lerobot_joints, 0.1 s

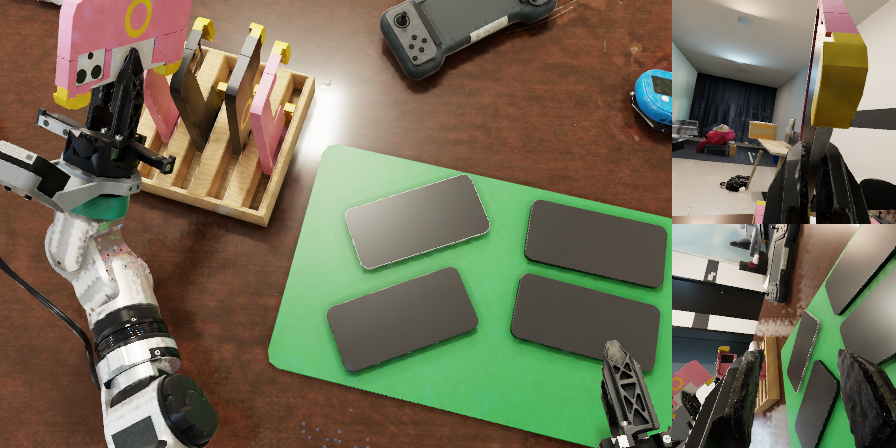R joints 15 -9 -30 -25 98 48 -4, 240 -196 110, 93 29 -20, -12 -26 -96, 46. L joints -42 10 53 33 -18 -25 -62, 378 257 226, 78 -17 60, -25 -97 5, 7. Camera 120 25 705, 31 7 -95, 22 -98 0
{"right_j1.pos": 15.4, "right_j2.pos": -9.0, "right_j3.pos": -30.0, "right_j4.pos": -25.1, "right_j5.pos": 98.0, "right_j6.pos": 47.9, "right_j7.pos": -3.8, "right_grip.pos": 58, "left_j1.pos": -41.6, "left_j2.pos": 10.0, "left_j3.pos": 52.7, "left_j4.pos": 32.5, "left_j5.pos": -17.5, "left_j6.pos": -24.7, "left_j7.pos": -61.7, "left_grip.pos": 10}

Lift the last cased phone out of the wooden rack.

{"right_j1.pos": 15.4, "right_j2.pos": -8.8, "right_j3.pos": -30.2, "right_j4.pos": -25.1, "right_j5.pos": 98.0, "right_j6.pos": 48.2, "right_j7.pos": -3.9, "right_grip.pos": 59, "left_j1.pos": -38.0, "left_j2.pos": -0.3, "left_j3.pos": 45.1, "left_j4.pos": 17.8, "left_j5.pos": -15.7, "left_j6.pos": -18.7, "left_j7.pos": -61.9, "left_grip.pos": 0}
